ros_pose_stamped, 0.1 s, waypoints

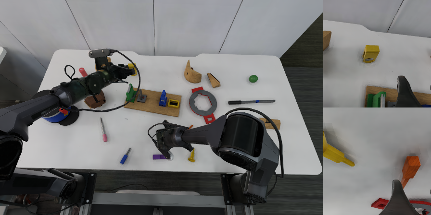R 205 -101 48, 32 -38 -87, 74 67 -2, 39. L 423 153 237, 77 -26 -57, -10 -95 30, 32. Camera -12 3 765, 44 -2 -90, 0 -100 2
right_pose: {position: {x: 0.2051, y: -0.1014, z: 0.0481}, orientation: {x: 0.389, y: 0.884, z: -0.114, w: 0.233}}
right_gripper: {position: 0.0386}
left_pose: {position: {x: 0.4227, y: 0.1530, z: 0.2370}, orientation: {x: 0.887, y: 0.018, z: 0.434, w: 0.158}}
left_gripper: {position: 0.0316}

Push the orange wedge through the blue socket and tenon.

right_pose: {position: {x: 0.2109, y: -0.1054, z: 0.0353}, orientation: {x: 0.401, y: 0.879, z: -0.108, w: 0.233}}
right_gripper: {position: 0.0381}
left_pose: {position: {x: 0.4226, y: 0.1532, z: 0.2368}, orientation: {x: 0.887, y: 0.020, z: 0.434, w: 0.159}}
left_gripper: {position: 0.0325}
